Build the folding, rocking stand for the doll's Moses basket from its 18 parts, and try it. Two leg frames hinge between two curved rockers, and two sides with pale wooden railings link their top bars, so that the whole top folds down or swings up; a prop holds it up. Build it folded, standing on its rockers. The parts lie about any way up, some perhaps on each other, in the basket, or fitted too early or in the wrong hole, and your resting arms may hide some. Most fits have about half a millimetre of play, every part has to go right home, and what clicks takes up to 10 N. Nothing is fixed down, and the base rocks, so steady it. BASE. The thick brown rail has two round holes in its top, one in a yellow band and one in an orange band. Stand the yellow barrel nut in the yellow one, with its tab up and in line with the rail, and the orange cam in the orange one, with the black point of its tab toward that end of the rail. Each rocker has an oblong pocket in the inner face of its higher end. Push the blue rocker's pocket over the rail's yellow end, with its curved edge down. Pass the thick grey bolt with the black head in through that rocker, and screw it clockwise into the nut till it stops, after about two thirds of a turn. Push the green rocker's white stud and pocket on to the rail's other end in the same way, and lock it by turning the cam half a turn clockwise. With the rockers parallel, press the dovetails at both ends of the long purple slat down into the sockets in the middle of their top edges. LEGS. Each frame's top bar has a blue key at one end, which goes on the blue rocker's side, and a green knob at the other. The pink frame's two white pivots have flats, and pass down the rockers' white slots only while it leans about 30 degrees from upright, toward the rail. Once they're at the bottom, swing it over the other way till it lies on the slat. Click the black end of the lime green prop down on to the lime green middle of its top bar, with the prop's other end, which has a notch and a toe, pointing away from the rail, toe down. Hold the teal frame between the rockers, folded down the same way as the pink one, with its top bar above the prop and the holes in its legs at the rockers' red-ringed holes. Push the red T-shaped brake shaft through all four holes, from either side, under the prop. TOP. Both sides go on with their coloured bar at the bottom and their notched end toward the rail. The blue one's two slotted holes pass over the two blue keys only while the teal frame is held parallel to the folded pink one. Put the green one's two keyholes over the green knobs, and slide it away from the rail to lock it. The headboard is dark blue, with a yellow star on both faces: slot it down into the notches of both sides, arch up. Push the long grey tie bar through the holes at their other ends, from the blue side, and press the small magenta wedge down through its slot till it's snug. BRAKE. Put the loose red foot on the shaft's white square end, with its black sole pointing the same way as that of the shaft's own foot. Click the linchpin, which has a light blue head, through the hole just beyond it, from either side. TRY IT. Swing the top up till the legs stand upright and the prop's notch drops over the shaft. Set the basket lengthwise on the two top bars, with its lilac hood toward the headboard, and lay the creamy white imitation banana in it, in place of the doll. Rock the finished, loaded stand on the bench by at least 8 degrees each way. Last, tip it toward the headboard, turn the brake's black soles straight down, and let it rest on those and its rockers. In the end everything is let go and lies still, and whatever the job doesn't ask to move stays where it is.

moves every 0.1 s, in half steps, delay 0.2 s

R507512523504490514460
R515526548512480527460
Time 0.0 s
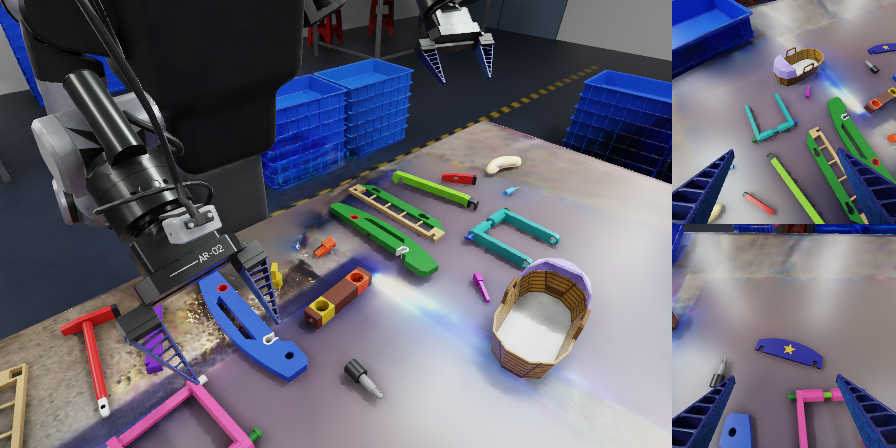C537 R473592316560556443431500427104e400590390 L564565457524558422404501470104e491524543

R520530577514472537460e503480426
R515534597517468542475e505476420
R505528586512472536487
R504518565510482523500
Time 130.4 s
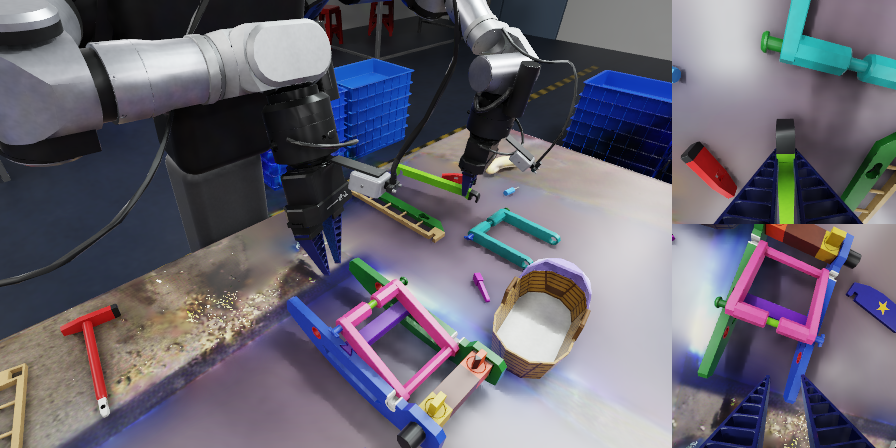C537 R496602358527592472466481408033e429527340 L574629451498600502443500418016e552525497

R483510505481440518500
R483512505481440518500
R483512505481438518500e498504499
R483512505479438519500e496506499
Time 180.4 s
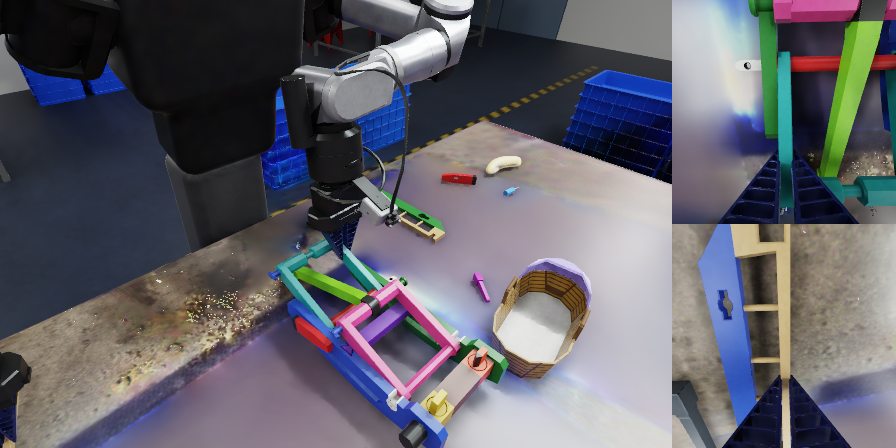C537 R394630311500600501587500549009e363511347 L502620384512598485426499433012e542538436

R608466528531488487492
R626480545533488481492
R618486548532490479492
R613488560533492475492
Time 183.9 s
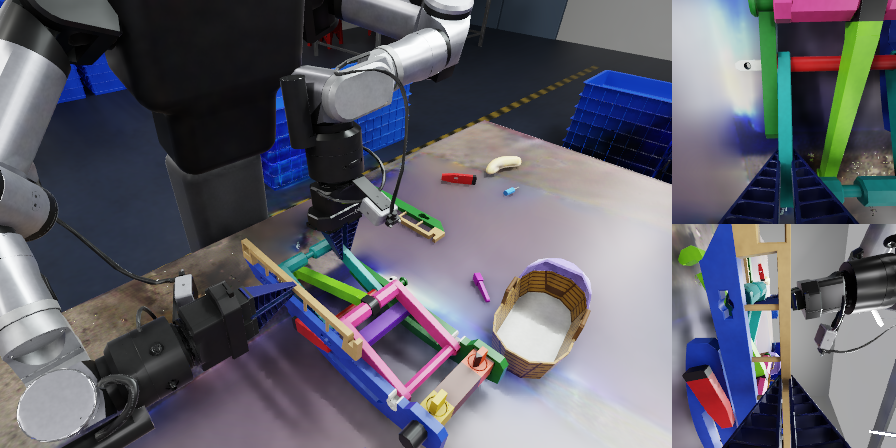C537 R483604353574501567502400500009e396565350 L502620384512598485426499433012e542538436

hold
hold
hold
hold
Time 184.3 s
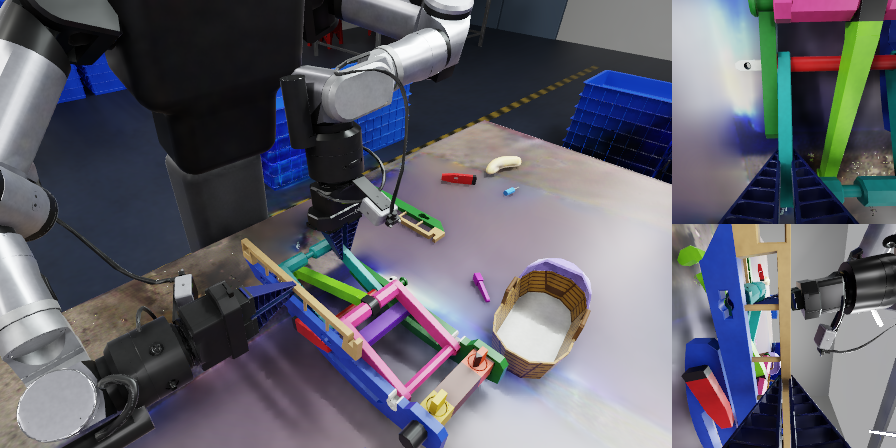C537 R483604354574501567502400499009e396565350 L502620384512598485426499433012e542538436

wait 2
R503500503
R505500504
R505500507
R505500507
R507500508
R509500508
R509500508
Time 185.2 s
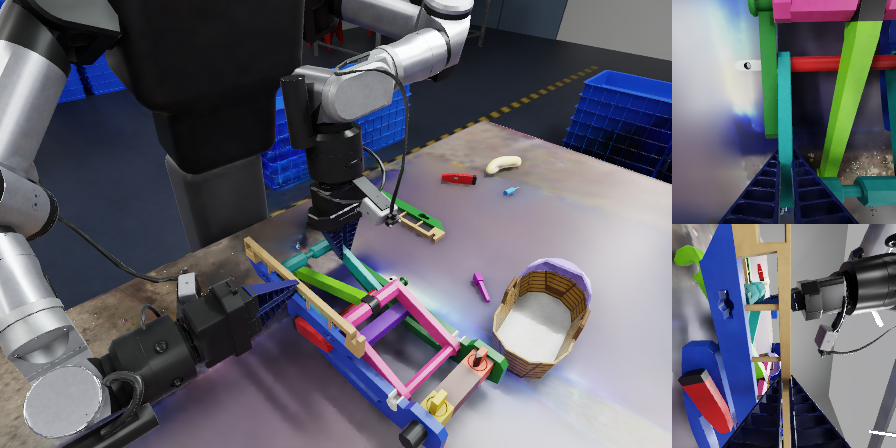C537 R484604355574501567502400499009e395566350 L502620384512598485426499433012e542538436

R508500506e494508508
R506500505e494508508
R506498505
R506500505
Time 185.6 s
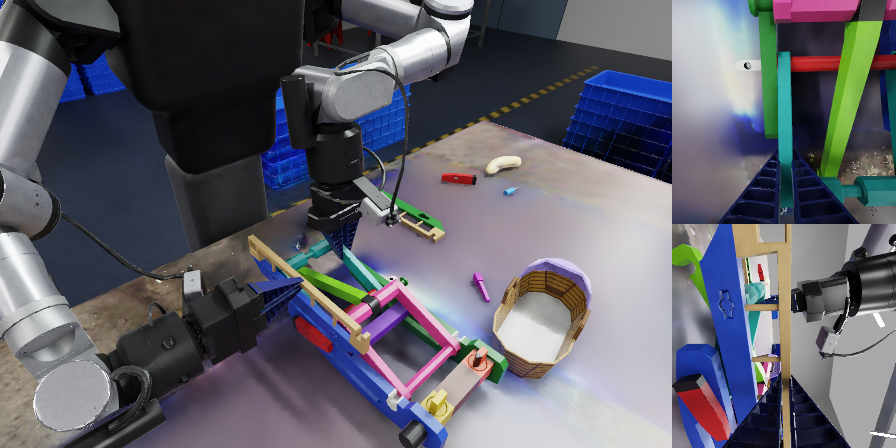C537 R486604356574501567502400499009e395566351 L502620384512598485426499433012e542538436

R506500505
R505500504
hold
hold
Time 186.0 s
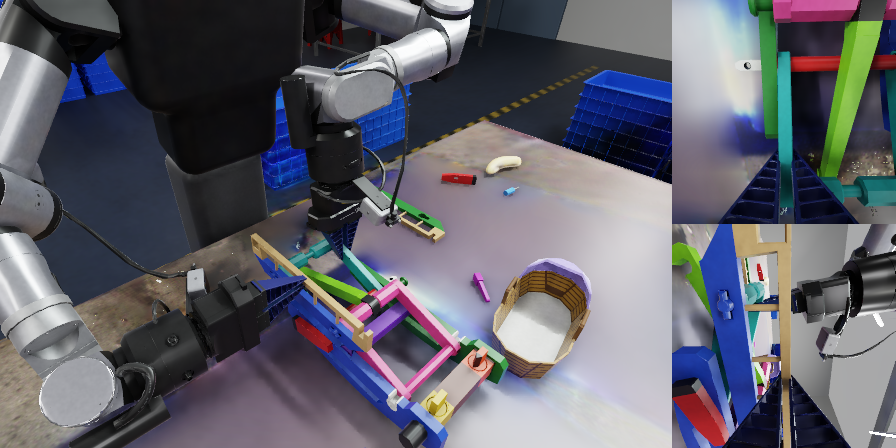C537 R487604357574501567502400499009e395567351 L502620384512598485426499433012e542538436

R500500500
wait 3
L500500500500500500516
L500500500500500500516
L500500500500500500513
hold
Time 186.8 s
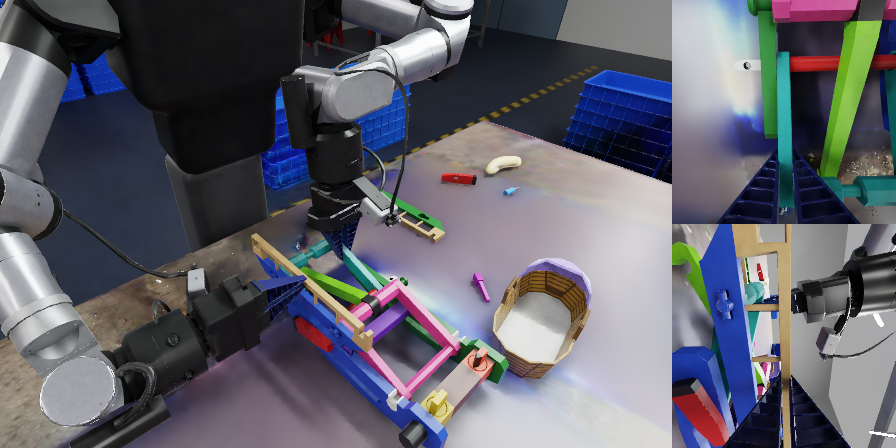C537 R487604357574501567502400499009e395567351 L502620384512598485426499433025e542538436

hold
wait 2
L499486504
L498470506
L495454506
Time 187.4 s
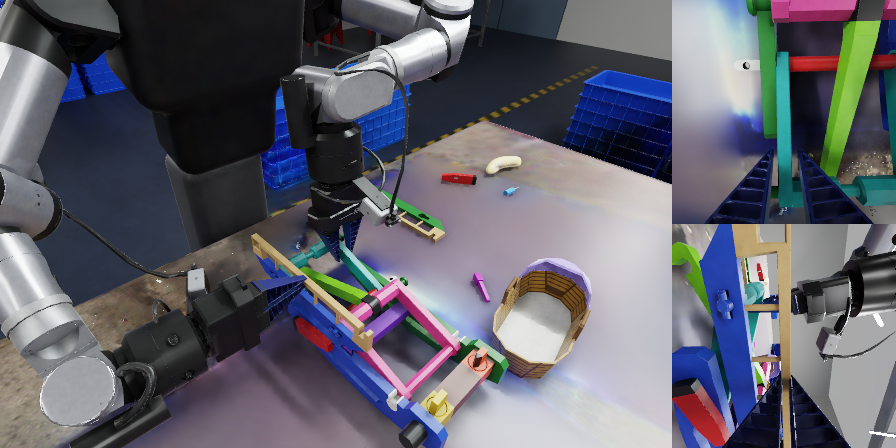C537 R487604357574501567502400499009e395567351 L501620384512598485426499433026e542537436

L495446506
L495454503
L497464503
L513470528503500503506
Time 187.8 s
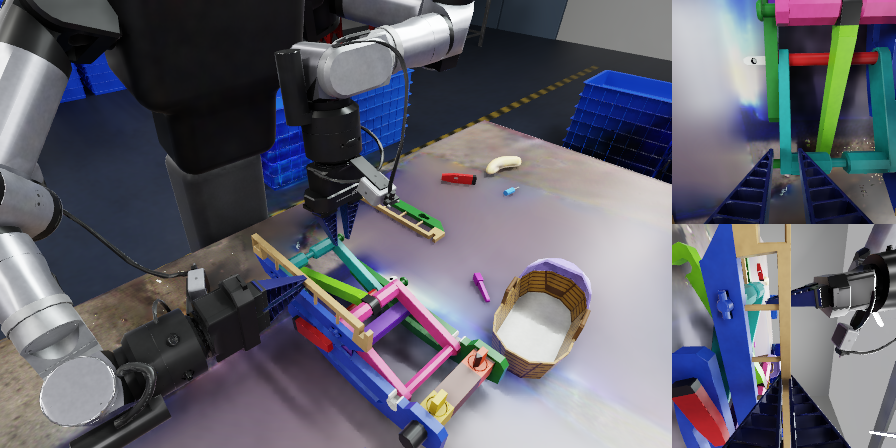C537 R487604357574501567502400499009e395567351 L500611386512598485426499433026e543533436

L528470551505500504506
L546486583506500505500
L553502604508500506500
L555516613511500506500
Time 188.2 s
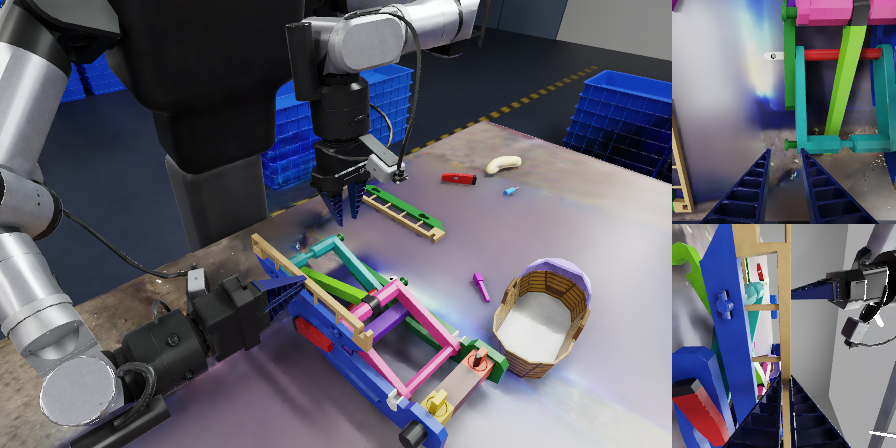C537 R487604357574501567502400499009e395567351 L506604395510599487426499433032e548528446

L552522611509502508500
L556534609509500508500e519502630
L560540607509498508500e505500627
L554548605509498508500
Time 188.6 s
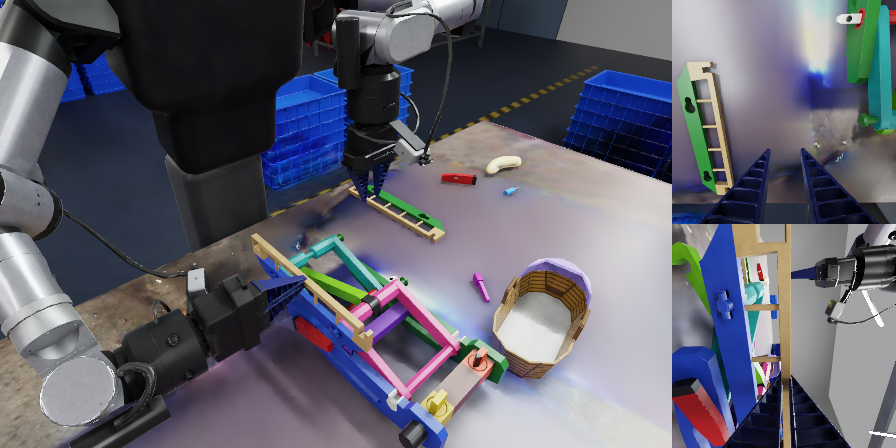C537 R487604357574501567502400499009e395567351 L518609417506600494425500434032e554525469

L553552604509498508500
L532552582508498506500
L521548558506498502500
L505528529
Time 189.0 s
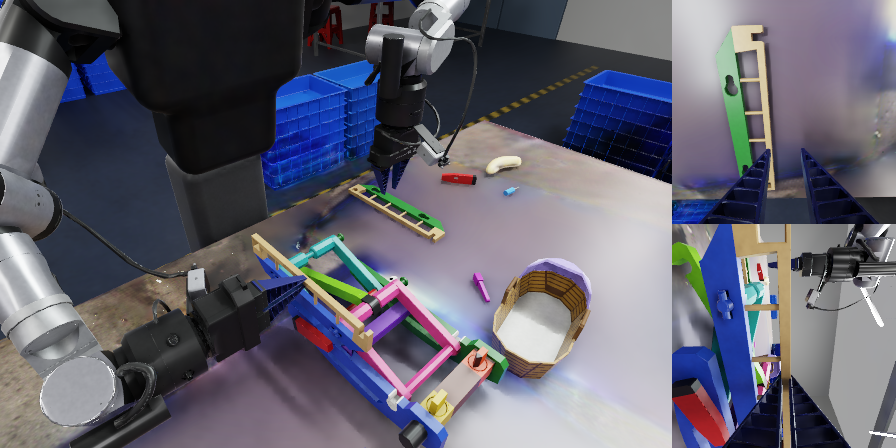C537 R487604357574501567502400499009e395567351 L528618436501600499426500433032e554523488

L503510512
hold
hold
L500536503
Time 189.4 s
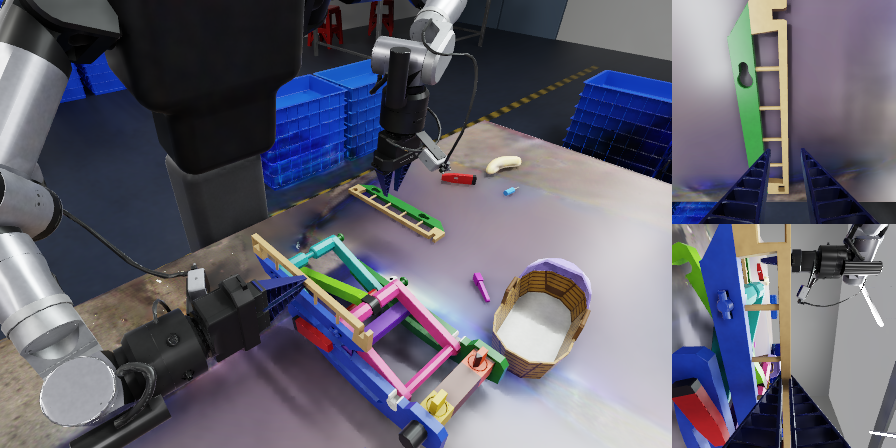C537 R487604357574501567502400499009e395567351 L528622440500600500426500433032e553524491

L500572503
L495570509
L498550506
L499530502
L497518503
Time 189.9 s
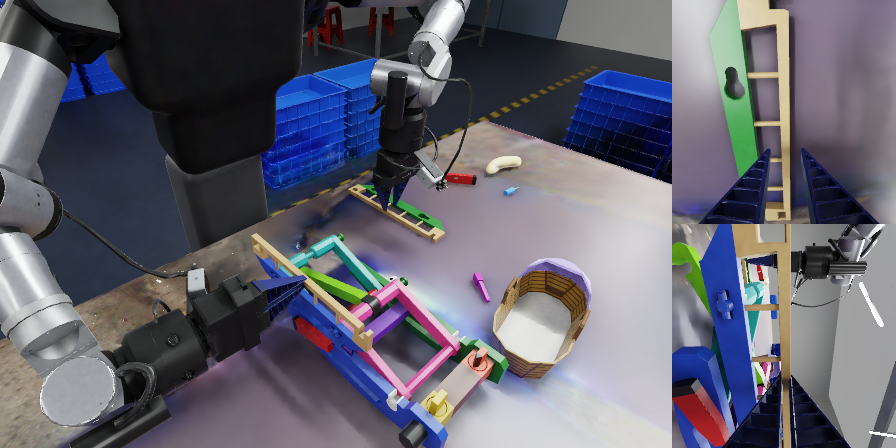C537 R487604357574501567502400499009e395567351 L529633440500600500425500434032e553530490

L499508502499498502468
L499504502499498502468
L502502504500500500481
L502500504500500500492
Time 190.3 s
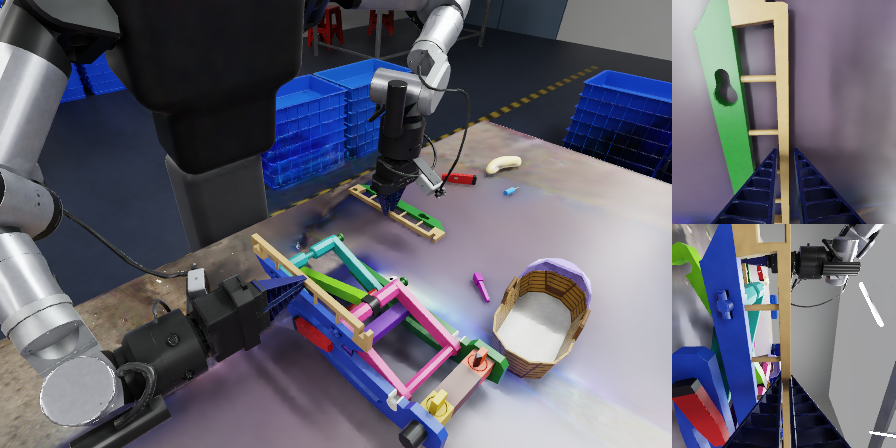C537 R487604357574501567502400499009e395567351 L528636439500600499426499433009e553532489

L500500503500500500492
L502500501502500501492
hold
hold
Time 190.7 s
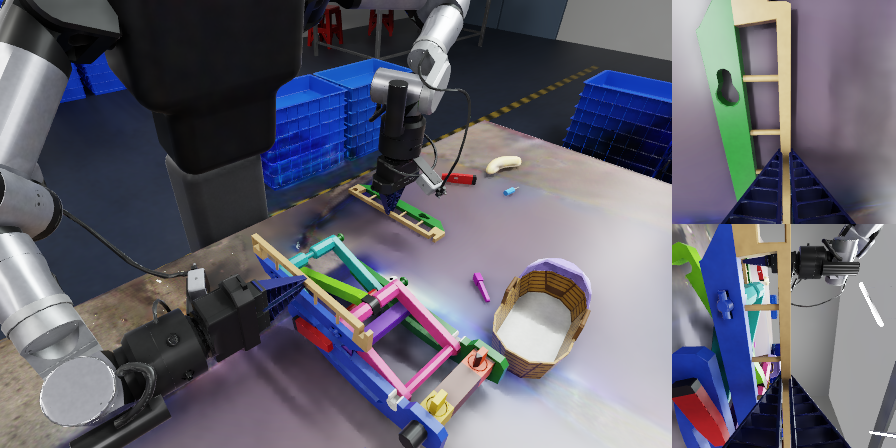C537 R487604357574501567502400499009e395567351 L529636440500600499426499433009e553532490

hold
hold
L500478500
L502456501
L498456473487500513492
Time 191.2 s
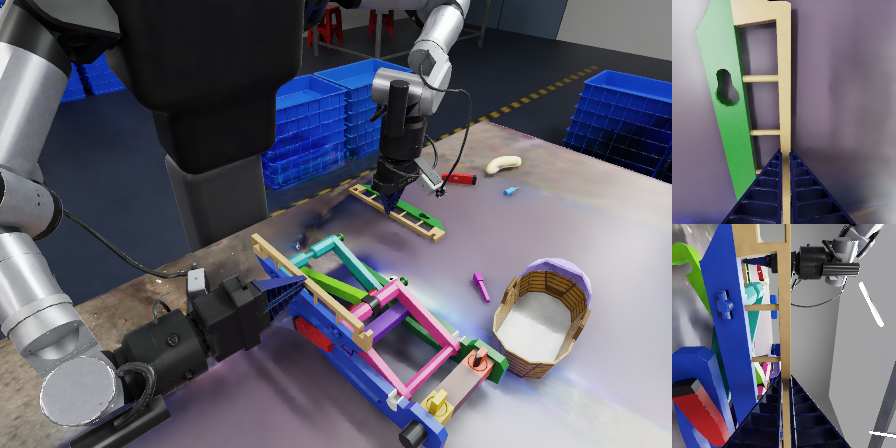C537 R487604357574501567502400499009e395567351 L528635441499600501426499433009e553530490

L491470447474500526492
L495474432469498532492
L494472431467498535492
L499472430467496535492
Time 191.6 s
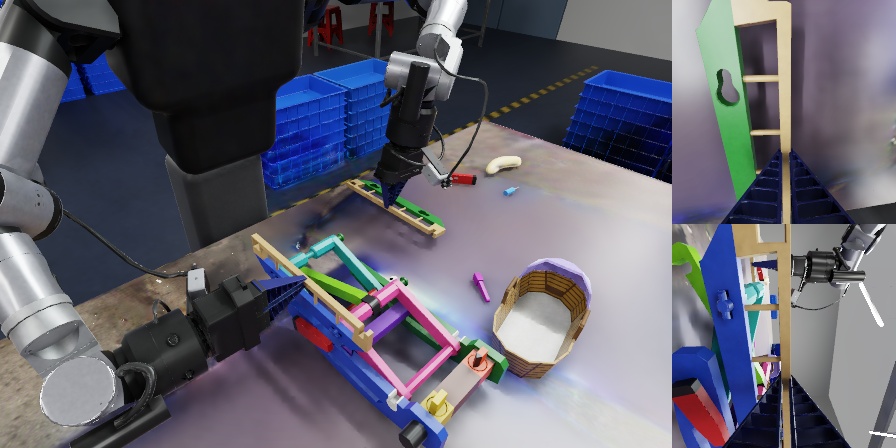C537 R487604357574501567502400499009e395567351 L526628434486598489427482435009e553525493

L502474437469496532492
L500476436471496530492
L494476437471496533492e493550505
L495472429467496538492e492570501
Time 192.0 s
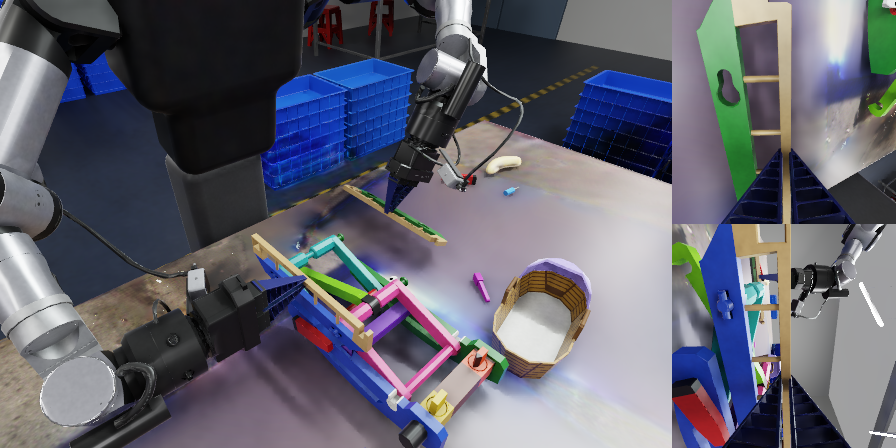C537 R487604357574501567502400499009e395567351 L524622420462586467435450442009e552526496

L493470423463496542492
L496466415459494544492
L495464414458496546492
L496466415461496546492
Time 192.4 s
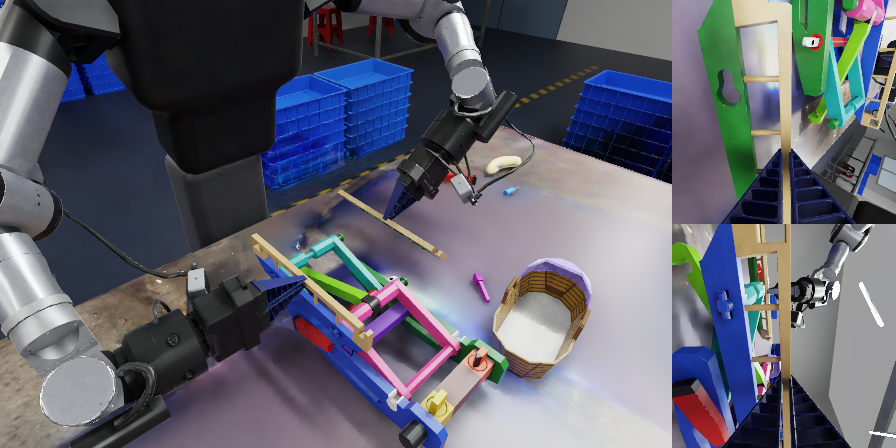C537 R487604357574501567502400499009e395567351 L521616405440561448455421459009e550540494

L495466414461496546492
L499466422463496540492
L501468429468496536492
L503478448478496524492
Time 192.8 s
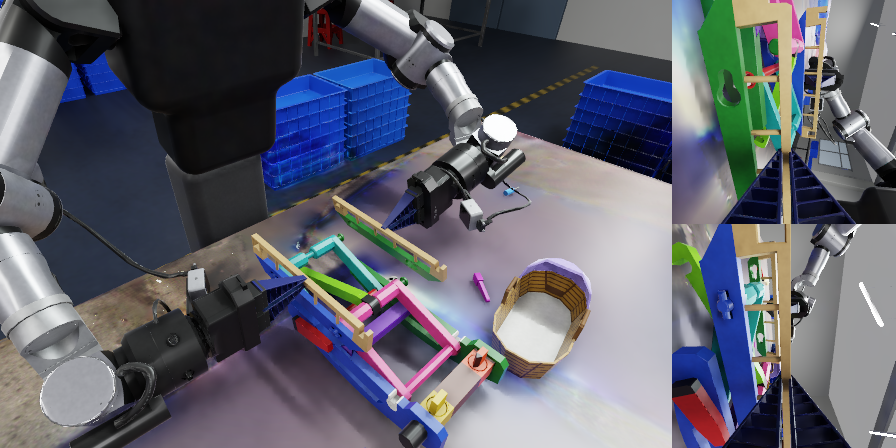C537 R487604357574501567502400499009e395567351 L518609389427522436485402485009e544560481

L504484463485496516492
L507490482492498507492
L503494490
L504494495
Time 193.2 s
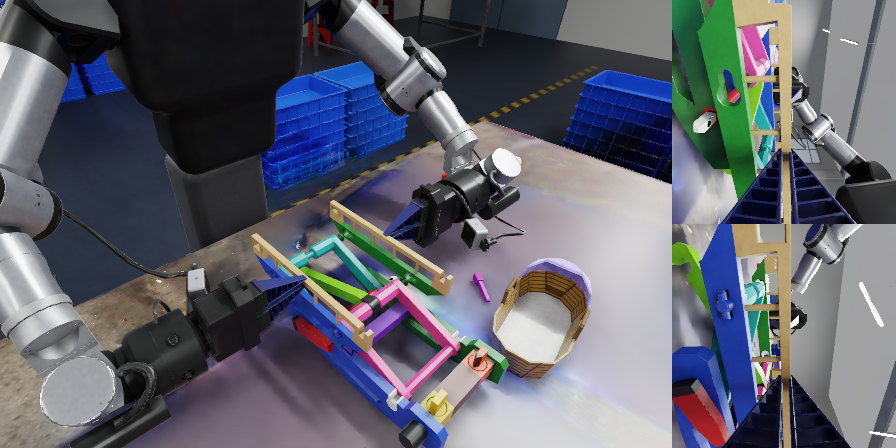C537 R487604357574501567502400499009e395567351 L518605380426501433501400498009e538568466

L503496497
L504496498
L504496498
L503496497
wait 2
L498496493
L494496488
L492496488
L491498492
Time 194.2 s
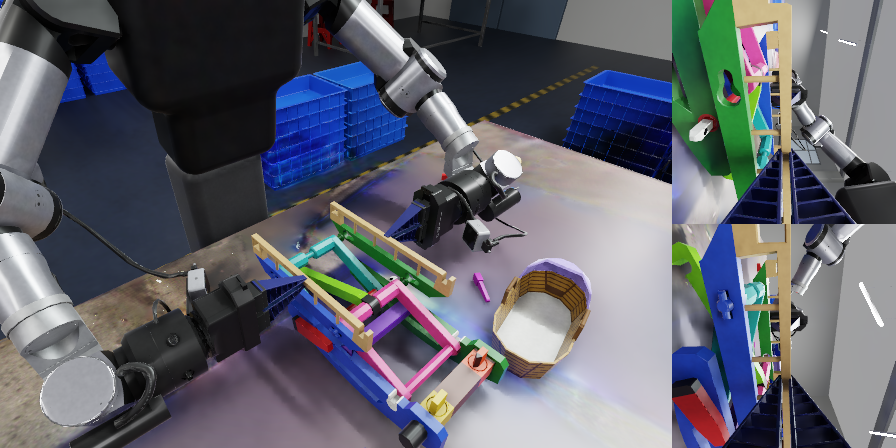C537 R487604357574501567502400499009e395567351 L518604378426500432500400499009e538568464

L493500497
L494502498
L496502499
hold
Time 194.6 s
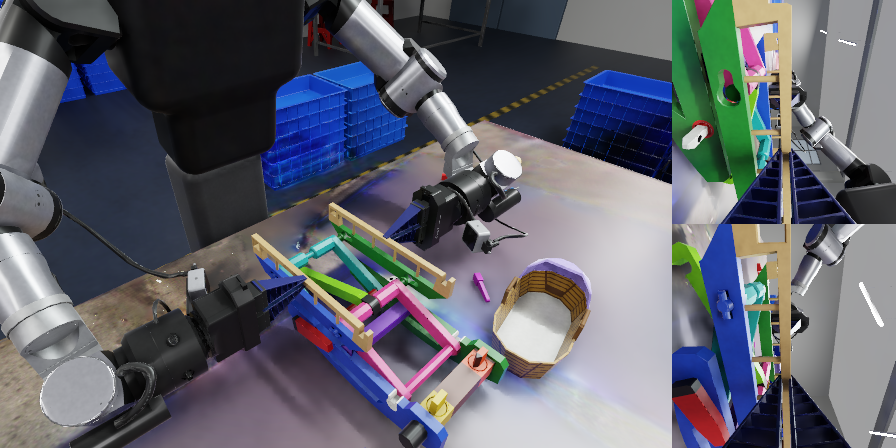C537 R487604357574501567502400499009e395567351 L517604377426500432500400499009e538568464

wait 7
L499502502
L497502500
L497502497
L495500496
L495500496
L495500496
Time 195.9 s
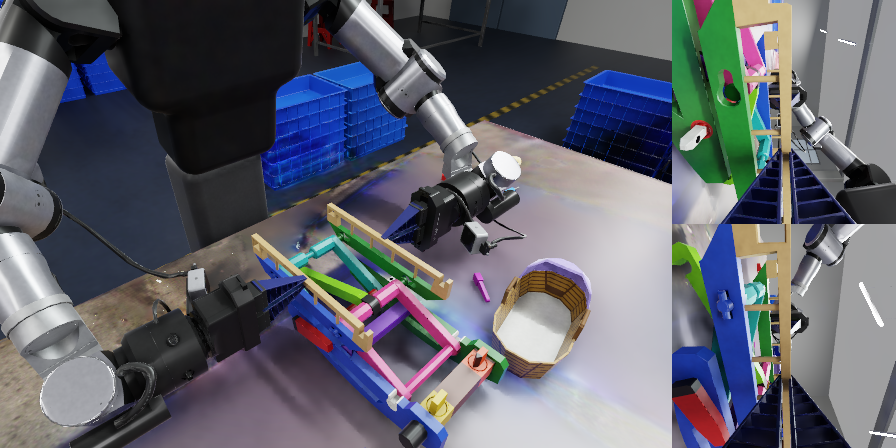C537 R487604357574501567502400499009e395567351 L517604377426500433501400499009e537568464

L497500497
L495500496
L494500495
L494500495
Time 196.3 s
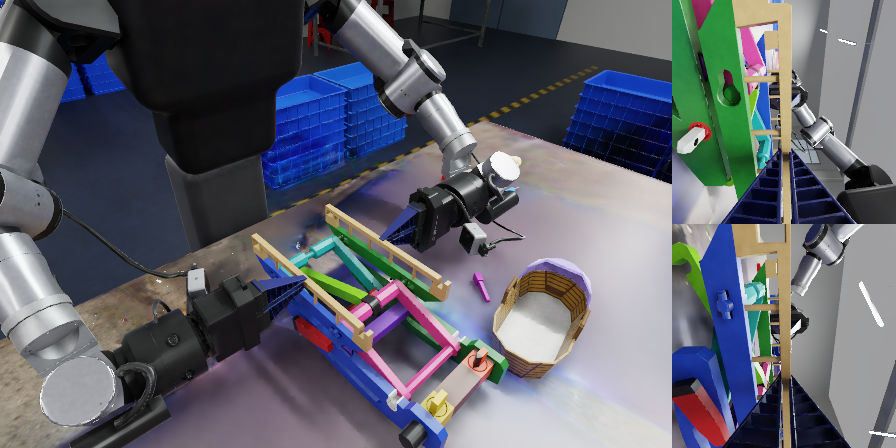C537 R487604357574501567502400499009e395567351 L516604376426500433501400499009e537569464

L494500495
L494500495
L495500496
L495500496
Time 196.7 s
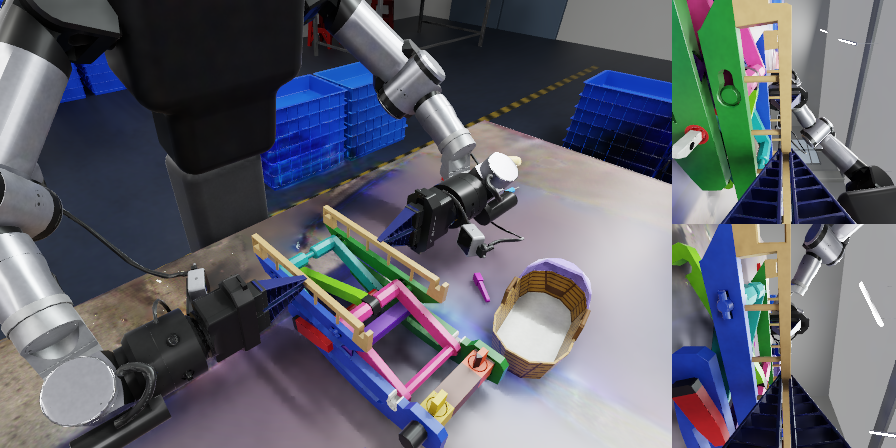C537 R487604357574501567502400499009e395567351 L515604375426500433501400499009e537569464

L494500495
L495500496
L495500496
L495500496
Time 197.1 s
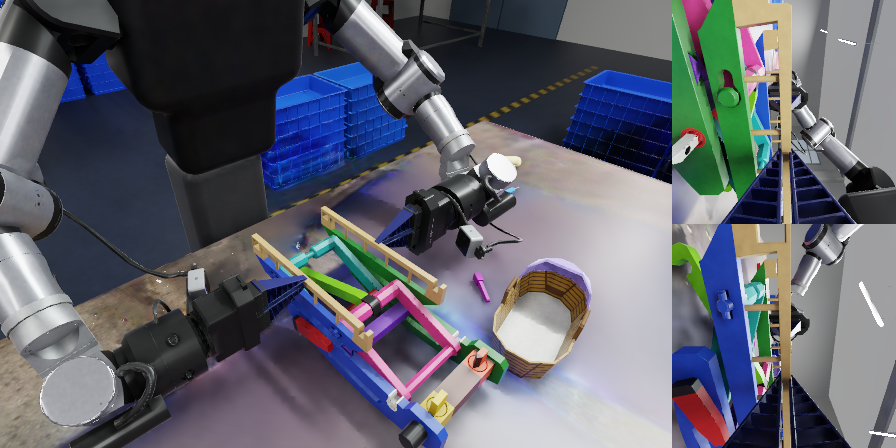C537 R487604357574501567502400499009e395567351 L514604374426500433501400499009e537569464

L495500496
L497500497
L500500500
hold
